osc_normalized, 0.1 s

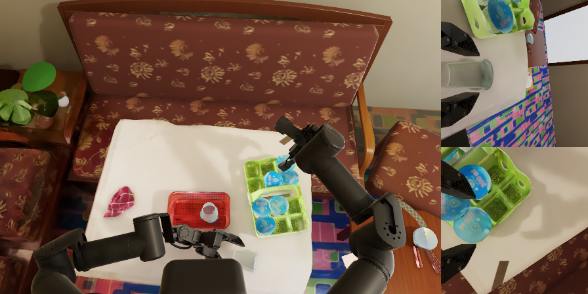R 572 -254 125, 14 22 -97, 84 -54 0, 75. L 223 -93 74, -15 -81 -57, -98 19 -2, 63. Camera 58 -40 1220, 45 3 -90, 6 -100 0

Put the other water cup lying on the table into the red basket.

[0.000, 0.000, 0.000, 0.000, 0.000, 0.000, -0.38, -0.004, -0.004, -0.014, -0.009, 0.007, 0.006, -0.19]
